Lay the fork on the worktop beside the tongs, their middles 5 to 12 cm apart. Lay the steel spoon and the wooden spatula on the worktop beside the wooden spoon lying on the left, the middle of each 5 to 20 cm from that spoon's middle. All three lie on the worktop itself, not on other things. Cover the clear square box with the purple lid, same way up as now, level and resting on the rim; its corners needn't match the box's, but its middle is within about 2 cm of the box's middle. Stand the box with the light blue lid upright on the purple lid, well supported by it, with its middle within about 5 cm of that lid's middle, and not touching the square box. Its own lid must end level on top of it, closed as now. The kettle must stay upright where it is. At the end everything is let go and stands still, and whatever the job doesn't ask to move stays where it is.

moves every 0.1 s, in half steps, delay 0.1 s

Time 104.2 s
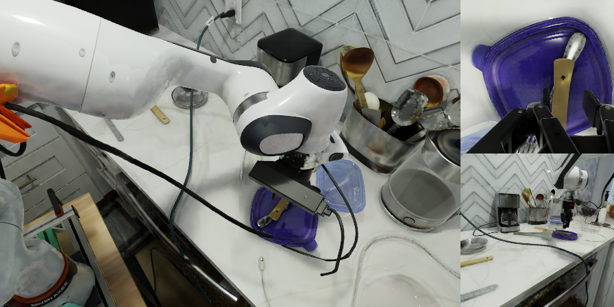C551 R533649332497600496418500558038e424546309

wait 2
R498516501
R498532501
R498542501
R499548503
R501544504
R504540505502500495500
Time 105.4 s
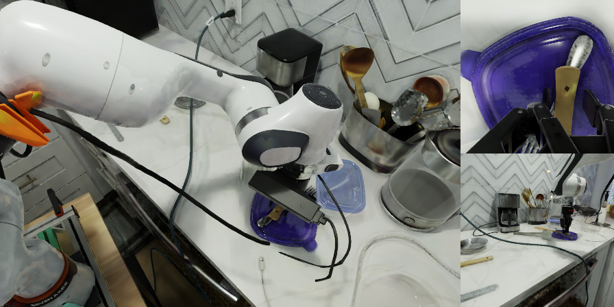C551 R532658332495600496419499558038e427547311

R501518504502500495500
R503516503502500495500
R503514503502500495500
R504510505502500495500
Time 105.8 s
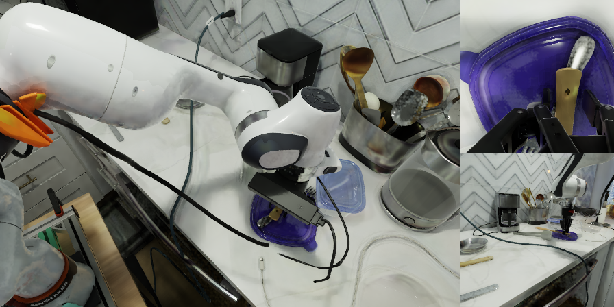C551 R532659332495600495419499558038e427548311

R504508505502500493500
R504508505502500493500
R501506504
R497504503
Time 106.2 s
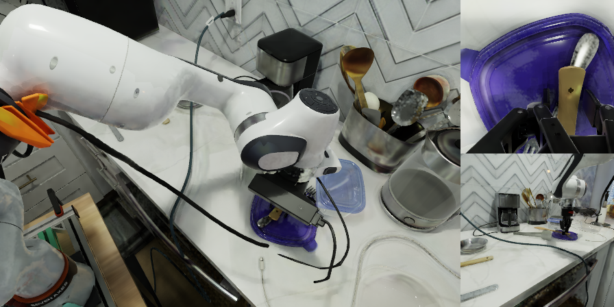C551 R533660332497600496419500558038e427548311

hold
R496496501
R497494499
R497494497
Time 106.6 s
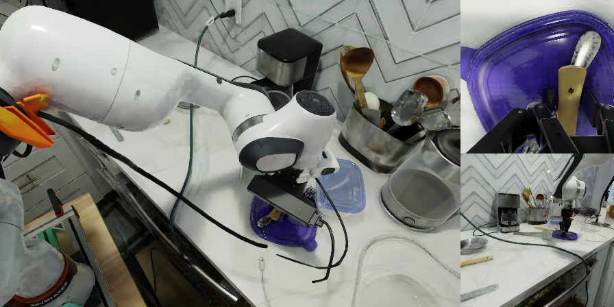C551 R533661333498600496418501558038e427548311

R497494497
R497496497
R497498497
hold
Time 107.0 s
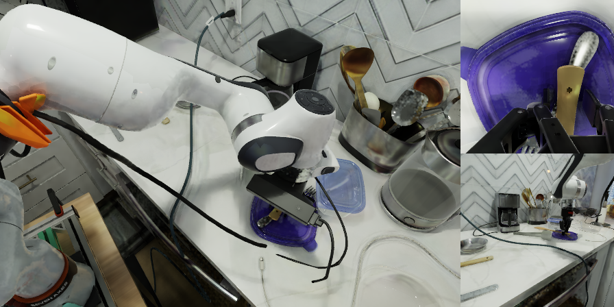C551 R532660333498600496418501558038e427547311

hold
hold
hold
hold
R502500499500500500463
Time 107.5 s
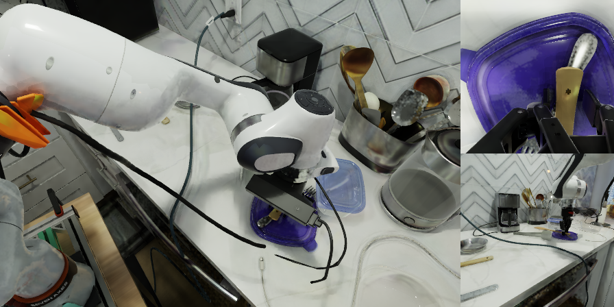C551 R532660333498600496419500558038e427547311

R502500499500500500463
R502500499500500500466
R502500499500500500476
R502500499500500500476
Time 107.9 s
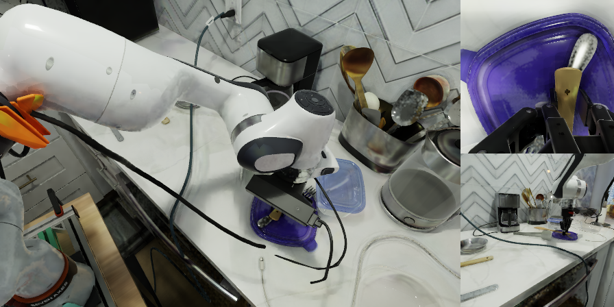C551 R532660333498600497419500558025e426547310

R502500499500500500476
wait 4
R499472503500494500490
R496444506500490500490
R492418507500484500490
R485402506499480503490
R484424502499484503490
R485452499498488505490
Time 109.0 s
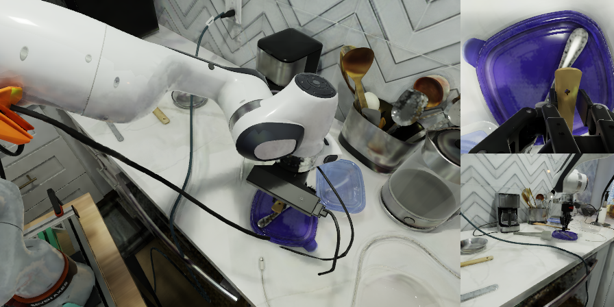C551 R532651334500600497416502555025e423545309

R488480496498490505490
R492496495498492505490
R494500496498492505490
R494500496498494505490
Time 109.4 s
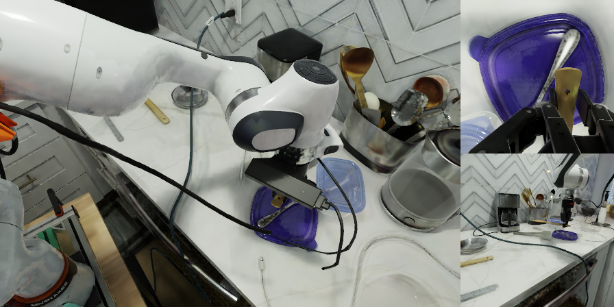C551 R531647334500600497415501553025e421544308

R496500495497494503490
hold
hold
R504498500
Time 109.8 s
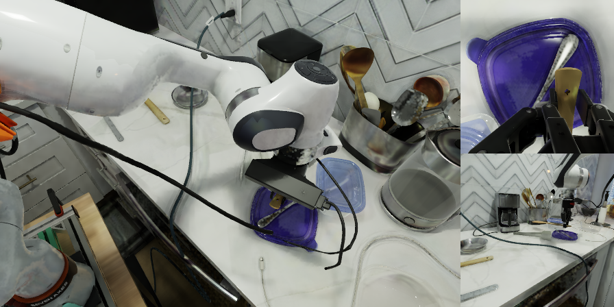C551 R530647334499600496414501550025e421544308

R504498500
R503500501
hold
R503504501
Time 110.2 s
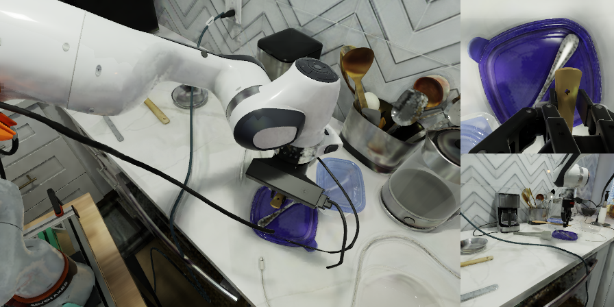C551 R530646334498600496413501550025e421544308

R503504501
hold
hold
hold
hold
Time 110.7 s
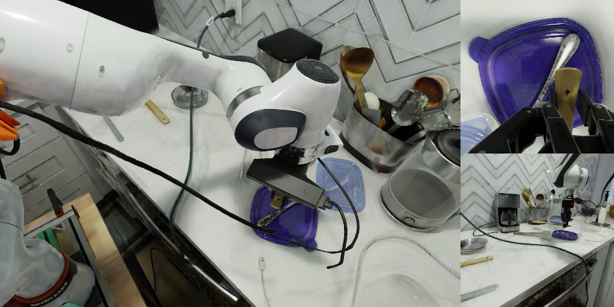C551 R531647334498600496413501550025e421544308

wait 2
R478492504500492500490
R455484511502484499490
R410468523503466501490
R368454530503452501490
R329444545504440500490
R305442556504432499490
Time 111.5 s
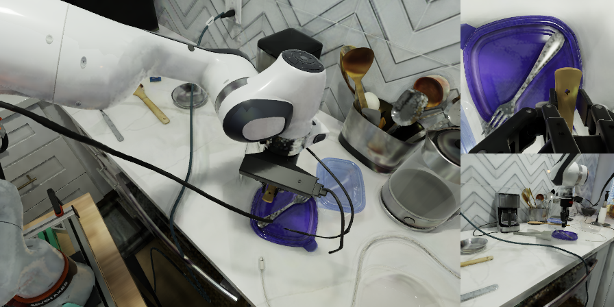C551 R523644338498600496406499535025e415542307

R295452569506428498490
R295466573506424498490
R303482583506424498490
R313494588503426497490
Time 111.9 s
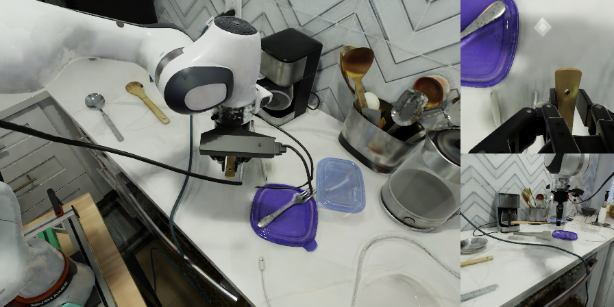C551 R497637352498600497400498500025e397538300

R322504595504426499490
R329508601506428498490
R336516604506428500490
R340524609508428499490
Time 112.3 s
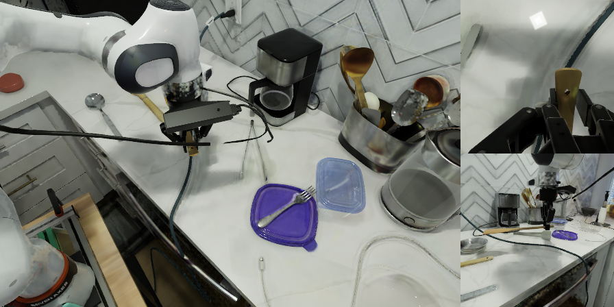C551 R472636368500600496408498462025e386537295

R352538611508450499490
R361552614508472499490
R381560605508488499490
R398566598506500500490
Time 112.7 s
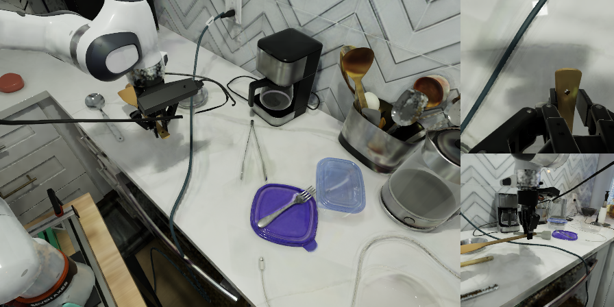C551 R449641385501600497421499439025e383538294

R418566584505504502490
R432564575505506502490
R450560560505506502490
R461556551505508502490
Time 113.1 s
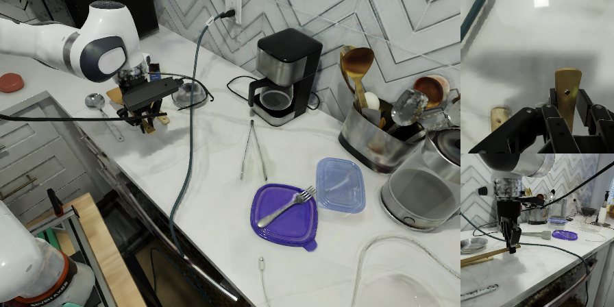C551 R437649397501600497423499437025e386537300

R474550538505508502490
R482546530507508502490
R489540521506506500490
R491536516506506500490
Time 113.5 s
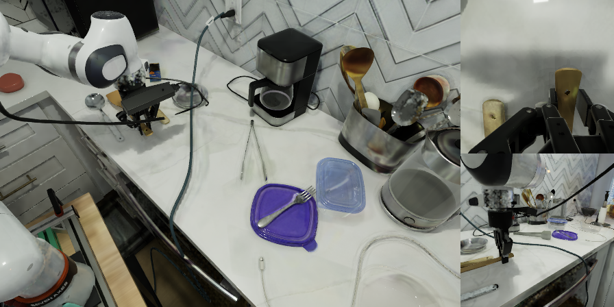C551 R433656401500600498422499437025e389538305

R491532510504506500490
R494530507504506499490
R493526505504506499490
R494522502506506498490
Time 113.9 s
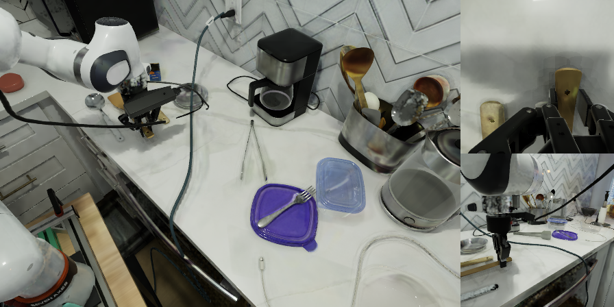C551 R433660402499600498422498437025e391538308

R494520502506506498490
R496516501506506498490
R496514500506504498490
R496510501504504499490
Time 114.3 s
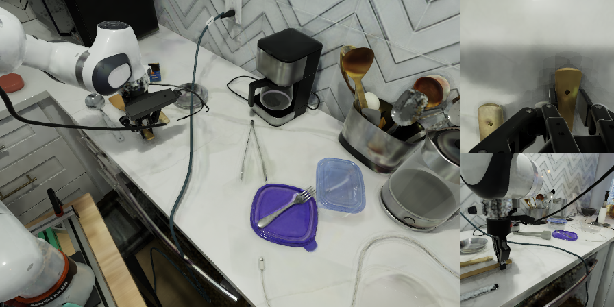C551 R433662403499600498422498437025e392538309

R496508500504504499490
R496508500504504499490
R496508500504504499490
R496508500504504499490
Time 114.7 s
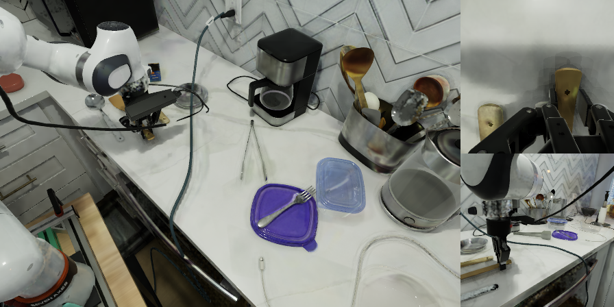C551 R433662403499600498422499438025e392538309

R496506500
R497502499
hold
hold
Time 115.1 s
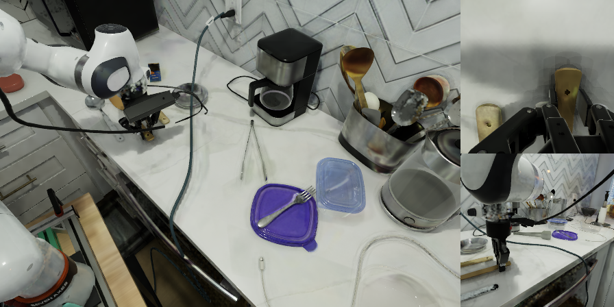C551 R432663403500600500421500438025e391538309

hold
hold
hold
R500498496
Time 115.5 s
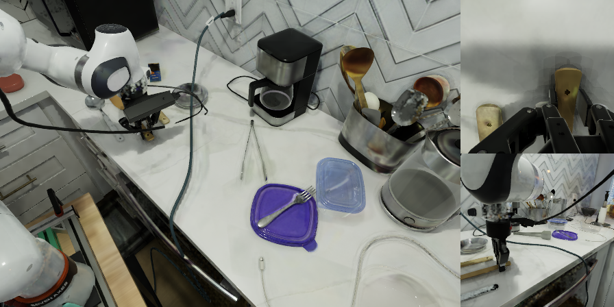C551 R432663403500600500421500439025e391538309

R500498496
hold
hold
hold
hold
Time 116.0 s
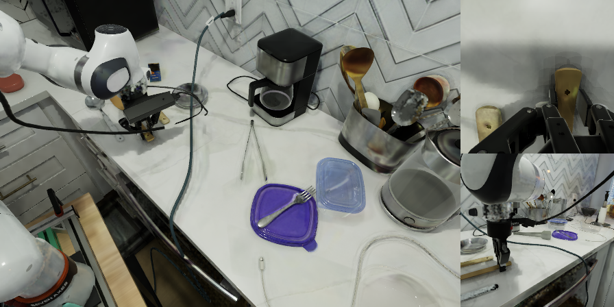C551 R432663403500600500421500439025e391538308

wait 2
R499498503500500500514
R499498503500500500506
R501474502500500500506
R501450502
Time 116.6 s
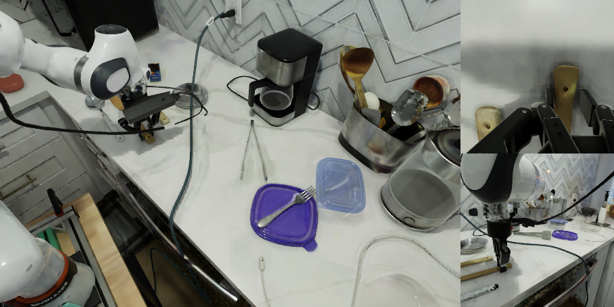C551 R432663403500600500421500439031e391538308

R514414492500504500500
R526388479498510501500
R566388454498530501500
R598400431496550501500
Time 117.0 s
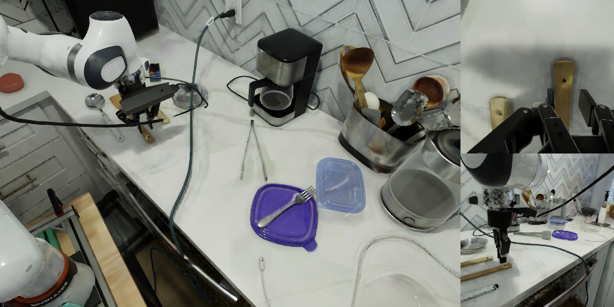C551 R434653402501600501419502442030e388537303

R628422409497568503500
R644438401495578504500
R652454398495584504500
R656466397495586504500
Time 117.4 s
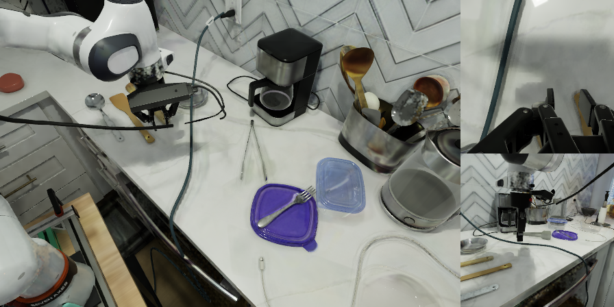C551 R453641389501600503405502470030e384537297

R659480395494586502500
R663490394493584503500
R668498396491584504500
R671504397489584506500
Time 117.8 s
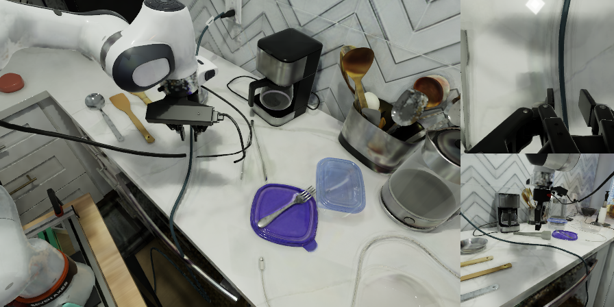C551 R476636373502600505401501512030e387537297

R673508398489584506500
R678510399489584506500
R678512399489584506500
R678514399490584508500
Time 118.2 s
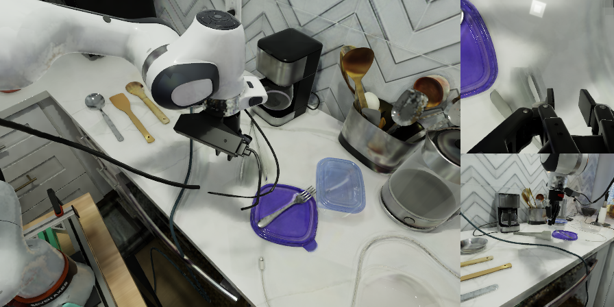C551 R500636357503600505414500552030e397538301

R667528405490576508500
R655542412490568508500
R630556430490546508500
R608564447490526508500
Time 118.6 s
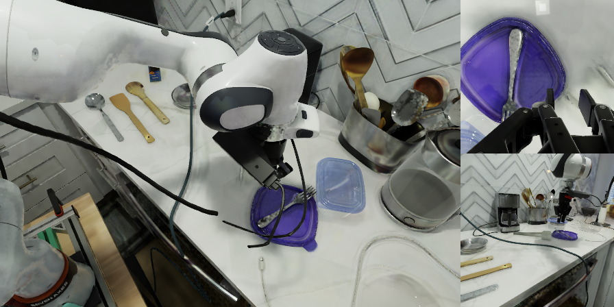C551 R523638342503600504438499578030e410540305

R585562464492514507500
R567556475494508507500
R553544482495506504500
R544536486
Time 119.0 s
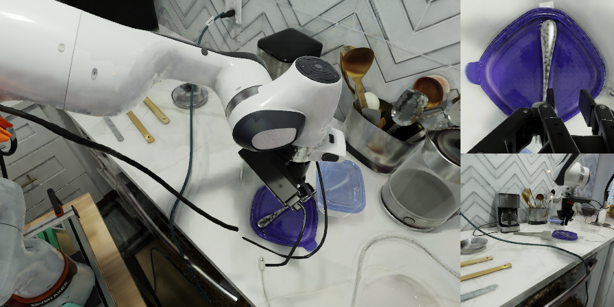C551 R533645336501600501444500583030e421544308

R535526491
R528520494
R522516496
R519516495
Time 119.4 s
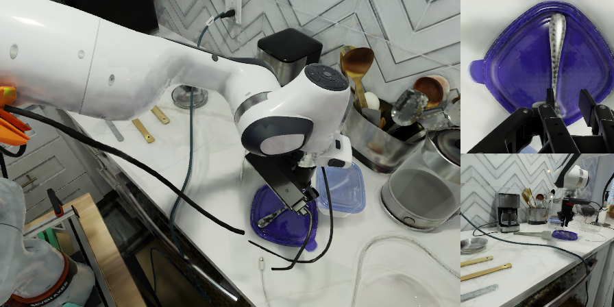C551 R535647335501600501445500584030e424546308

R518516496
R516516496
R512512498
R506506500
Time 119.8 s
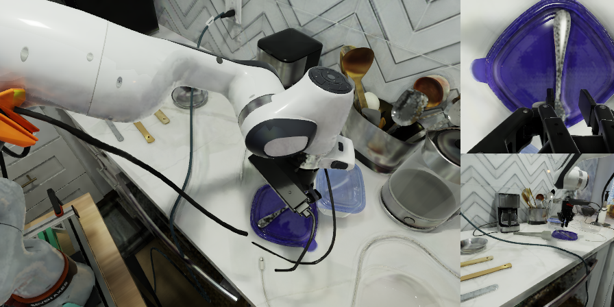C551 R537649335500600500446500584030e426547309

hold
R498496501
R496494500
R493496498
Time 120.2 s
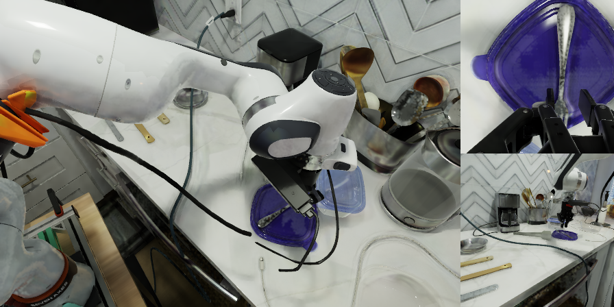C551 R539649335500600500445500584030e427547310

R493498498
R493498498
R492498496
R492498496
R492498496
R492514495
R489532493
R489542493501498502500
R494548496
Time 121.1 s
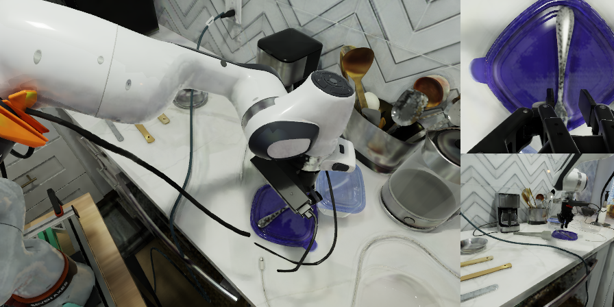C551 R538650335500600500445500584030e427547310

R504546499
R509544501
R511538502
R512534504
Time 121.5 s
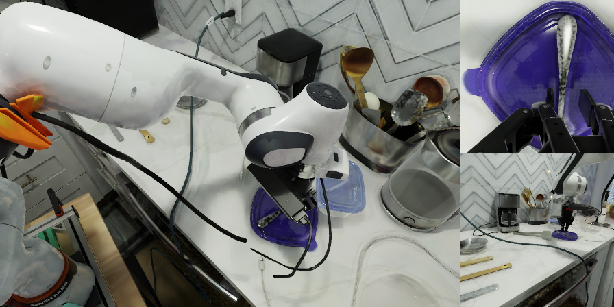C551 R536656334498600499445500583030e428548310

R512530504
R512526504
R512524504
R512522504
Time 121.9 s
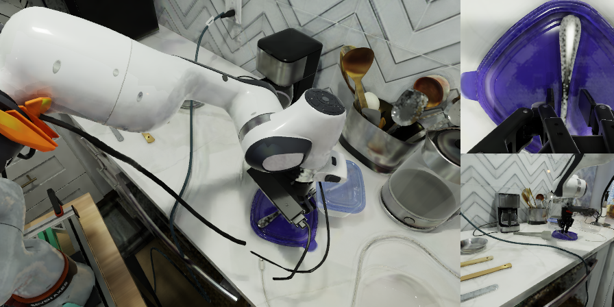C551 R536659333498600499444500583030e429548310

R511518507
R511516507
R511514507
R511512507
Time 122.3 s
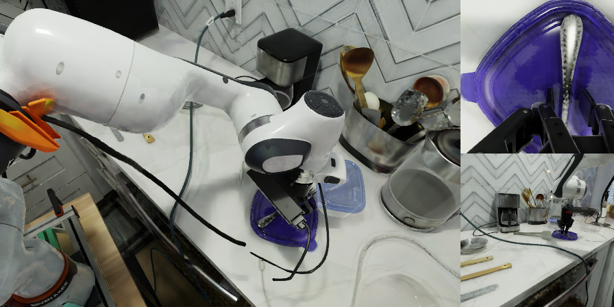C551 R536660333498600499444500583030e429549310

R511512507
R508510505
R506508504
R503504503
